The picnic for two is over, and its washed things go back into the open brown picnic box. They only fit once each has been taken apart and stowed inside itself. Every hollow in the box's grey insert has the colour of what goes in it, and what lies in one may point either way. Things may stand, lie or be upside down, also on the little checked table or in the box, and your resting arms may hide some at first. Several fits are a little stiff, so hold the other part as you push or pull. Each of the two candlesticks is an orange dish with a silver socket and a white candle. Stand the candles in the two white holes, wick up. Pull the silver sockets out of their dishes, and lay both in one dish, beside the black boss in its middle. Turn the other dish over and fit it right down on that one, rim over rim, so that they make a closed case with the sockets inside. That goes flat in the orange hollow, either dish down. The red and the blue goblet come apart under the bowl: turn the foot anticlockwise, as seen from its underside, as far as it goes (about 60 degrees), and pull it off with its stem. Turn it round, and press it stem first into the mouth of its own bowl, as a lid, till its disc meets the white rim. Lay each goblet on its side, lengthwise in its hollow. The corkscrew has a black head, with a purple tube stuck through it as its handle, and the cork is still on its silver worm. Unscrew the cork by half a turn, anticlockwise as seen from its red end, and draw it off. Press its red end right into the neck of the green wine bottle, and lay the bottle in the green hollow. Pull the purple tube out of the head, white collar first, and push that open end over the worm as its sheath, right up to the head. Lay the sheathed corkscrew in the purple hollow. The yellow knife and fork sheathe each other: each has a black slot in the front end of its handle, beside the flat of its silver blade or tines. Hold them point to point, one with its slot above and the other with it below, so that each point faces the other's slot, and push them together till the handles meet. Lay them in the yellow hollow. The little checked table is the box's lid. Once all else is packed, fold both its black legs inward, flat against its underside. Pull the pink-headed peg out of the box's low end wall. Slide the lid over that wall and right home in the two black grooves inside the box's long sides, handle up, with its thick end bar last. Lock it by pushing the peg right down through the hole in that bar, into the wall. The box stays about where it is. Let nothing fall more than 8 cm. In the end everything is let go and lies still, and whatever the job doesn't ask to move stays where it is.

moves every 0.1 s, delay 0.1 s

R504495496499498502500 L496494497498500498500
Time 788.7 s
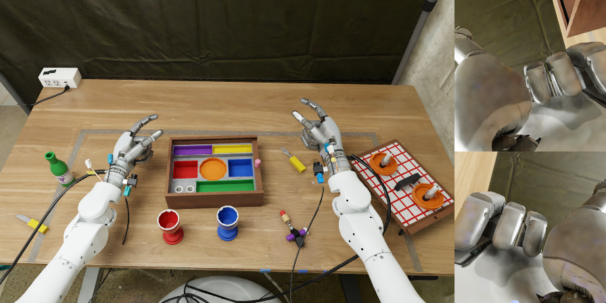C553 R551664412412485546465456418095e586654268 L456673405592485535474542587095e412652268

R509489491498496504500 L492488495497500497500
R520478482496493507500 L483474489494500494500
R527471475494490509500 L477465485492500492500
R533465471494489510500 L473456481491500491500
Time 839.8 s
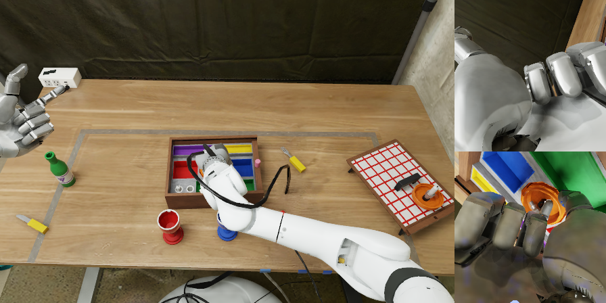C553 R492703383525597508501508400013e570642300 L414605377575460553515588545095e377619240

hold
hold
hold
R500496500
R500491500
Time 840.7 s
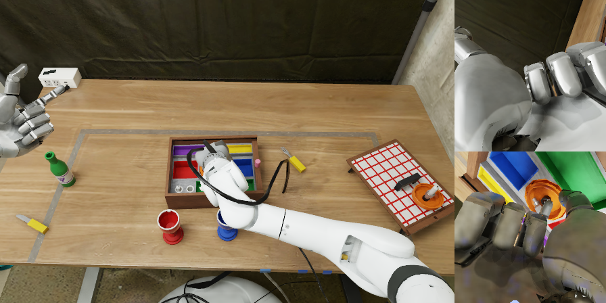C553 R493698382524597506501506400013e572640301 L414605377575460553515588545095e377619240

R528485500497505505500
R534487497496506507500
R533490497496506506500
R533491497496506506505
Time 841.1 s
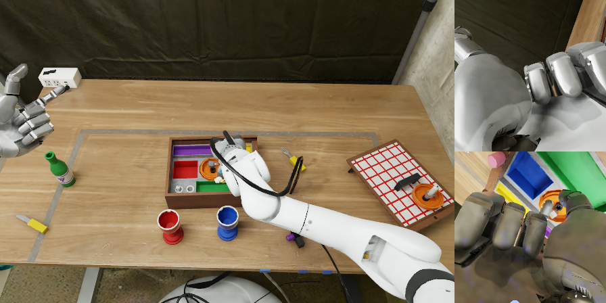C553 R503692382517599500494501400013e582638299 L414605377575460553515588545095e377619240

R534490495496506507505
R539489496497507507500
R526493498498505504500
R526495498498505504500
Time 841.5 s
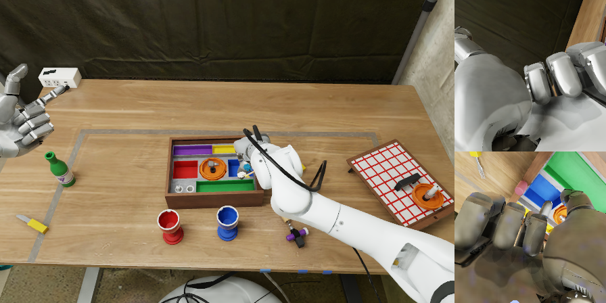C553 R515689380508600494487495401017e592636294 L414605377575460553515588545095e377619240

R530493495497505506500
R540491496497507507500
R527494498499505504500
R526495497499505503500
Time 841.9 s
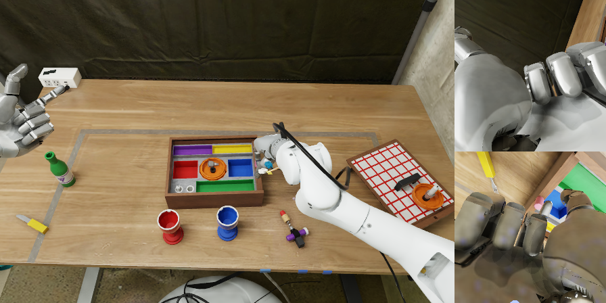C553 R526686378499600490481490402017e601633288 L414605377575460553515588545095e377619240

R530494494498506505500
R540492496498508505500
R528495497499505503500
R526496496499505503505
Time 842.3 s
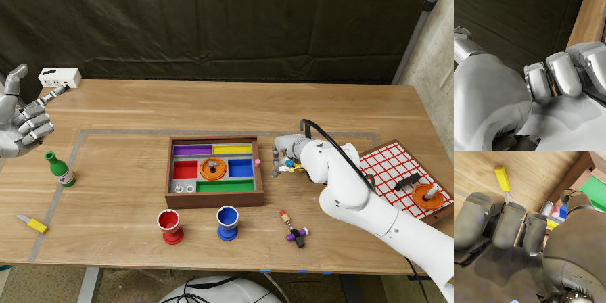C553 R537683377492599488474486404017e608630281 L414605377575460553515588545095e377619240

R530495494499506504505
R540493495500507504500
R528496497500505503500
R527498496499505502500
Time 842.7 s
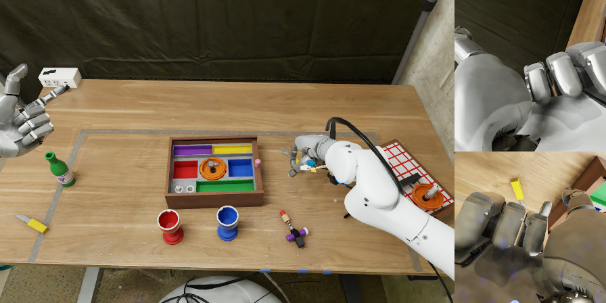C553 R549681375486598488468484407021e614626274 L414605377575460553515588545095e377619240

R530497494499506503500
R540494495500507503500
R527497495500504502500
R528499495500505501500
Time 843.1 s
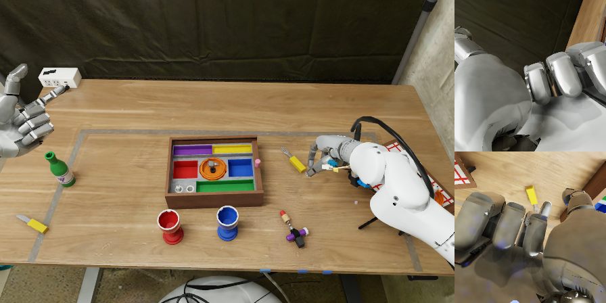C553 R560678374480597489463482409021e619621267 L414605377575460553515588545095e377619240

R531498493500506502500
R539497494501507502500
R540498493501507502505
R541500491501507501505e500507471
